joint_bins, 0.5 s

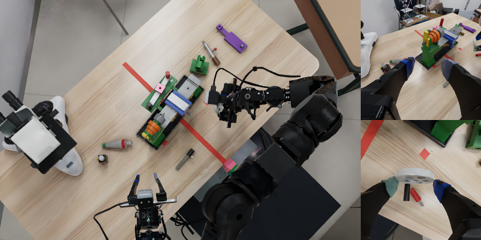R joints 11 43 -52 101 30 -12 -47, 235 -119 76, 34 13 -93, 61 -78 12, 58. L joints 46 -59 -11 93 -30 -30 -36, 215 238 218, 75 -61 -26, -63 -78 0, 44. Camera 67 239 1402, 17 -16 -97, -69 -72 0

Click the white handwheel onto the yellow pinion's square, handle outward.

95 105 143 121 135 96 192 118 128 128 128 128 128 128 128 112
